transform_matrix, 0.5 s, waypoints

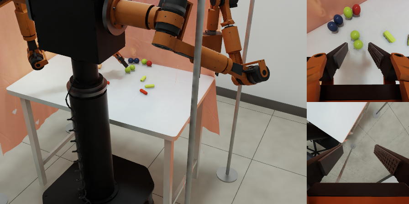R 282 -413 270, -1 0 -100, 65 -76 -1, 72. L 545 170 64, 46 -29 -84, -52 -85 0, 50. Camera -1054 -867 1056, 74 39 -55, 47 -88 0
right matrix: 0.762 0.648 -0.012 0.282 0.648 -0.762 0.005 -0.413 -0.006 -0.011 -1.000 0.270; gripper: 0.072
left matrix: 0.716 -0.522 0.464 0.545 -0.435 -0.853 -0.289 0.170 0.546 0.005 -0.838 0.064; gripper: 0.050

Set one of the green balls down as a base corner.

right matrix: 0.762 0.648 -0.013 0.282 0.648 -0.762 0.005 -0.413 -0.007 -0.012 -1.000 0.270
left matrix: 0.716 -0.525 0.461 0.561 -0.439 -0.851 -0.287 0.161 0.543 0.003 -0.840 0.020; gripper: 0.049
